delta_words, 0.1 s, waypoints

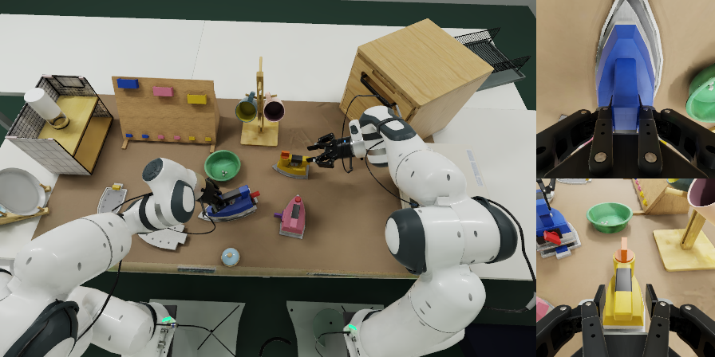R 164 922 607, -85 51 13, 14 -1 99, 49. L -148 962 432, 42 90 14, -35 2 94, 25. Camera 1046, 1 88 48, 100 -1 0

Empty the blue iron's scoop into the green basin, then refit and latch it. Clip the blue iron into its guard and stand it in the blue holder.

R left 8 down 7 near 2 tipnear 1 cw 1 tipright 1 open 1 L right 9 up 17 away 9 tipaway 2 tipright 1 close 25
